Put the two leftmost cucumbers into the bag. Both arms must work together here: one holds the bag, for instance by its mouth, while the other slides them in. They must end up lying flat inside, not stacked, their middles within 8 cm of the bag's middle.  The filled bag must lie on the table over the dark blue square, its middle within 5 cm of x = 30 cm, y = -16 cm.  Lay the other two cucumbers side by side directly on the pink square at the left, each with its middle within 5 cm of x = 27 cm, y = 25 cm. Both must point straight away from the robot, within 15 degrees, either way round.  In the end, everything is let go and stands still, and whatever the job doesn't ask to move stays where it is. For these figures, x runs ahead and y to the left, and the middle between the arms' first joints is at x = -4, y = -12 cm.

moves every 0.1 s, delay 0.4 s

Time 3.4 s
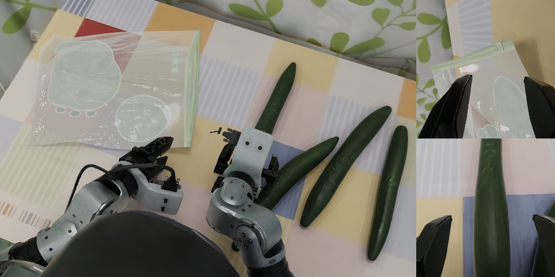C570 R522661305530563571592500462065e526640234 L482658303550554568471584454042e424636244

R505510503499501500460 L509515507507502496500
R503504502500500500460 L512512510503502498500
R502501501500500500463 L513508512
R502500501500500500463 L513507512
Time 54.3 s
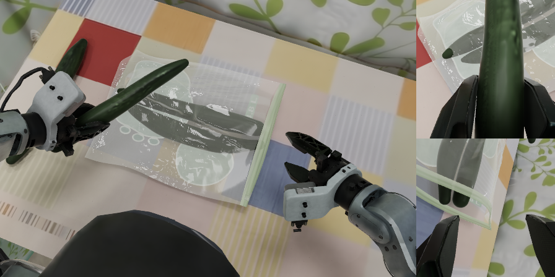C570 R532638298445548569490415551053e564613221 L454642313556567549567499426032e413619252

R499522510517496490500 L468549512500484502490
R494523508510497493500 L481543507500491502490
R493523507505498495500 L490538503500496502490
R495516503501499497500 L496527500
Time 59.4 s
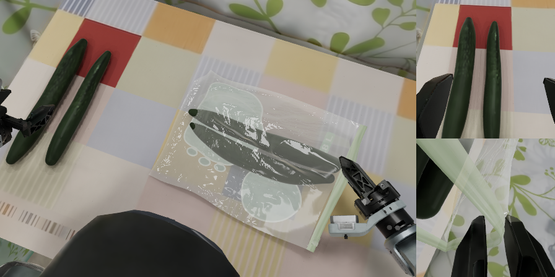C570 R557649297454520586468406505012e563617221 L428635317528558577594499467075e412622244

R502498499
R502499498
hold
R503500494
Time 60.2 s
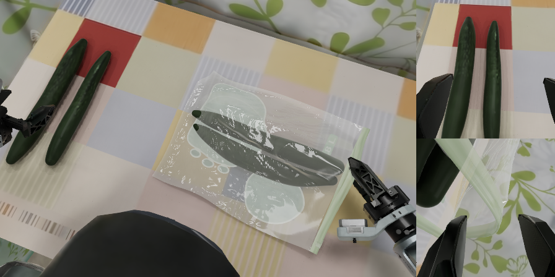C570 R561650295456523587466406507041e563616220 L428635317528558577594499467075e412622243

R514476467501505501513 Le498496496
R512472472501505500515
R510471478502506500509
R505478490503504500500
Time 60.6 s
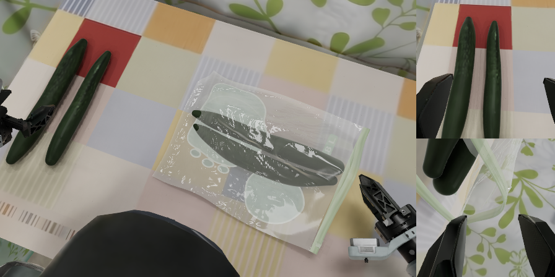C570 R565650286458526587465407511044e564612215 L428635317527558577594500467075e412622243

R502487499503502501500
R501493504
R502497501
R502499500
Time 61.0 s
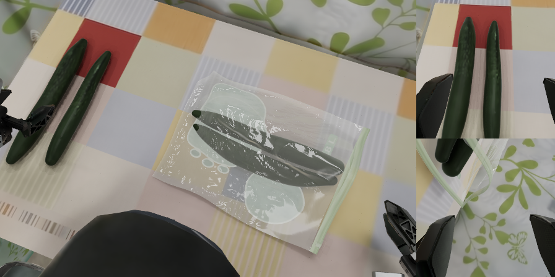C570 R570643275464528589465408515061e565604205 L428635317528558577594500466075e412621243

R502499500
hold
hold
hold
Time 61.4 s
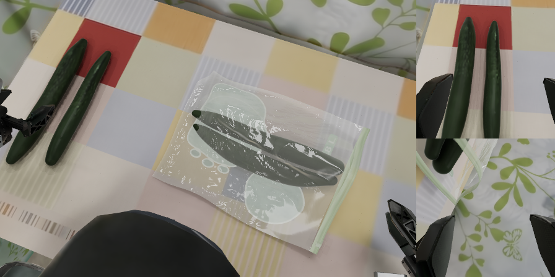C570 R569641275464526589466407513061e565602204 L428635317528558577594500466075e412621243

hold
hold
hold
hold
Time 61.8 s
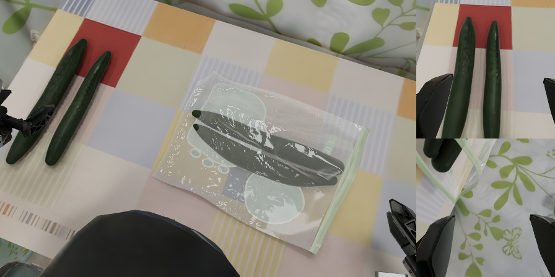C570 R570640275464526590466407513061e565602204 L428635317528558577594500467075e412621243

hold
hold
hold
hold
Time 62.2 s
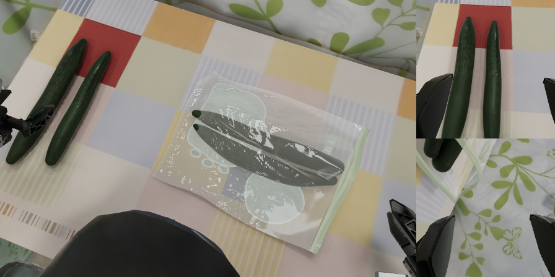C570 R570640275464526590466407513061e565602204 L428635317528558577594500467075e412621243

hold
hold
hold
hold
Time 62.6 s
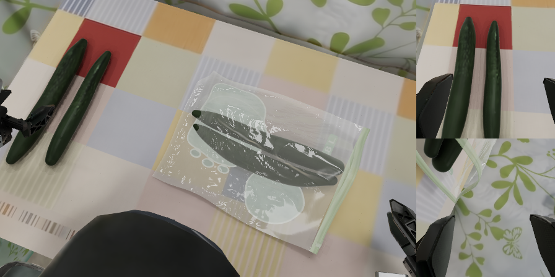C570 R570640275464526590466407513061e565602204 L428635317528558577594500467075e412621243

done
